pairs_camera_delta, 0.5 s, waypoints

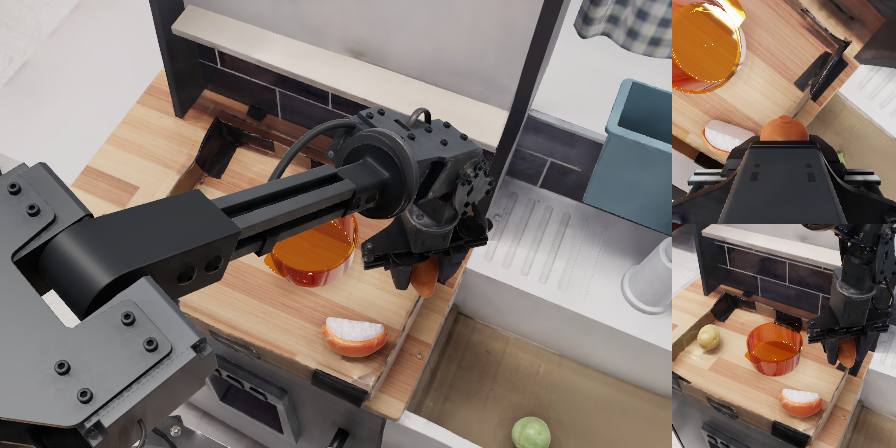R 70 36 590, 1 50 87, 98 -19 10, 28. Camera 751, 0 -50 -87

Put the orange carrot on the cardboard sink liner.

position x=+63 y=+46 z=+6 rotation rx=-0.3 ry=-3.3 rz=-5.6 grip=-28
